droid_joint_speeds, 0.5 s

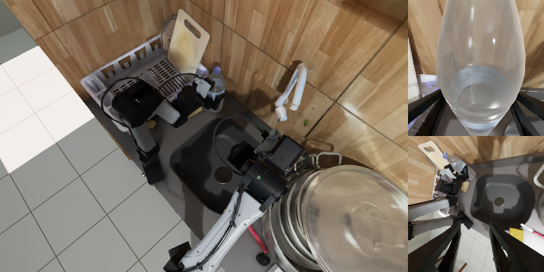R joints 26 95 116 -84 -34 6, 272 7 496, 9 67 -74, 50 -68 -54, 50. L joints 24 91 21 60 0 1, 368 395 291, 90 41 -18, 41 -91 -1, 98. Camera 76 -189 1110, 18 42 -89, 92 -39 0

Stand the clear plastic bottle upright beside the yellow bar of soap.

[0.00, 0.00, 0.00, 0.00, 0.00, 0.00, 0.49, 0.00, -0.58, 0.01, -0.74, 0.01, 0.00, 0.00]
